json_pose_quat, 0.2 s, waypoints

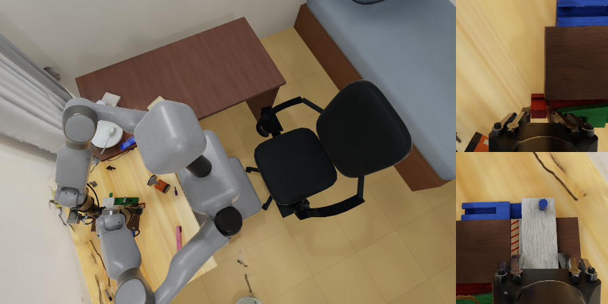R 539 -81 25, 11 23 -97, 90 -43 0, 59. L 362 -62 10, -13 -27 -95, 90 -43 0, 24. Camera -7 210 1188, -13 -28 -95, -90 43 0
{"right": {"position": [0.539, -0.081, 0.025], "rotation": [0.069, -0.838, -0.531, -0.110], "gripper": 0.059}, "left": {"position": [0.362, -0.062, 0.010], "rotation": [0.081, 0.837, 0.525, -0.129], "gripper": 0.024}}

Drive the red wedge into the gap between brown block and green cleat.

{"right": {"position": [0.538, -0.080, 0.025], "rotation": [0.074, -0.838, -0.529, -0.110], "gripper": 0.017}, "left": {"position": [0.373, -0.066, 0.010], "rotation": [0.079, 0.838, 0.525, -0.127], "gripper": 0.000}}
